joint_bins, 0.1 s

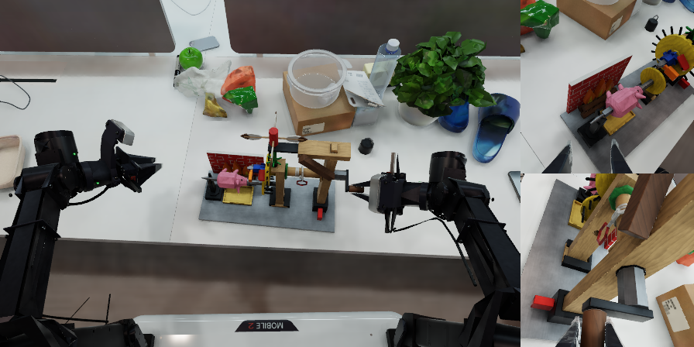R joints -11 80 53 -38 -61 -98, 309 -209 172, 36 83 -44, 86 -11 49, 15. L joints 13 81 71 -46 54 35, 352 236 244, 49 -71 -51, -70 -66 26, 25. Camera -20 -14 863, 48 3 -88, -2 -100 -4

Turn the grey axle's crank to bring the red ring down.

128 128 129 127 128 128 0 128 128 128 128 128 128 76
